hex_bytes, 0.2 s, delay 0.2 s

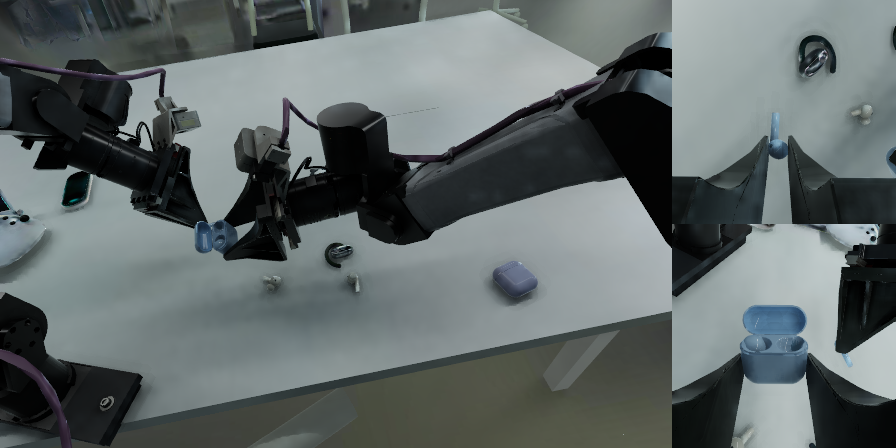R -172 327 321, -98 5 -20, -21 -24 95, 45. L -249 361 397, 58 78 25, 78 -42 -47, 14. Camera 427, -7 70 71, 99 10 0

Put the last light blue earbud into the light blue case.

7FA7FF8018027F9806AC96A599B6B18FE62954CE68
